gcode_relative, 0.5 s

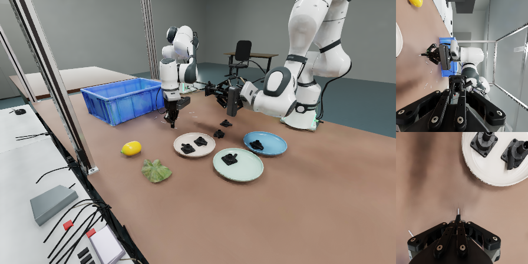R 533 1 27, 1 0 -100, 94 33 1, 2. L 428 203 246, 2 -100 0, 0 0 100, 18. Camera 1082 696 479, -64 -59 -49, -67 74 0

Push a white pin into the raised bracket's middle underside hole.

T1 G91 G1 X-10.7 Y-18.9 Z58.5 A-0.2 B0.0 C-13.6 S0.1
T2 G91 G1 X0.8 Y-10.4 Z-0.2 A0.0 B0.0 C0.0 S0.3
